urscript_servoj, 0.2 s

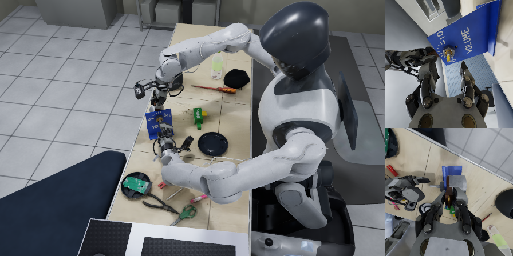R joints 34 -81 -32 -56 37 15 65, 587 -64 187, 28 14 -95, 41 -91 -1, 15. L joints -8 -60 41 -75 111 47 2, 548 16 124, 40 -91 -2, 37 18 -91, 51. Camera 291 835 1122, 9 -64 -76, -99 -15 1
servoj([0.5989, -1.4087, -0.5587, -0.9822, 0.6455, 0.2613, 1.1428]) # right
rq_move(223) # right
servoj([-0.1380, -1.0418, 0.7162, -1.3128, 1.9444, 0.8181, 0.0303]) # left
rq_move(147) # left

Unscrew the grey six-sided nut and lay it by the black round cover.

servoj([0.5989, -1.4111, -0.5635, -0.9809, 0.6406, 0.2627, 1.1426]) # right
rq_move(255) # right
servoj([-0.1177, -1.1031, 0.6992, -1.2650, 1.9530, 0.8146, -0.0121]) # left
rq_move(145) # left
